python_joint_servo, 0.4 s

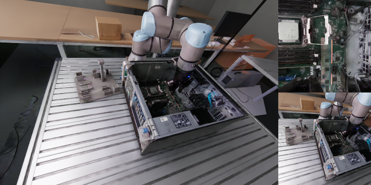R joints 76 -93 128 -122 -79 -14, 421 84 101, 0 20 -98, 0 98 20, 41. Camera 722 -295 496, -60 32 -73, 29 94 18
arm.servo_j([1.319, -1.630, 2.233, -2.136, -1.376, -0.248])
arm.gripper.move(0.041)

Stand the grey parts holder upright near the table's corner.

arm.servo_j([1.378, -1.671, 2.137, -2.043, -1.502, -0.185])
arm.gripper.move(0.050)
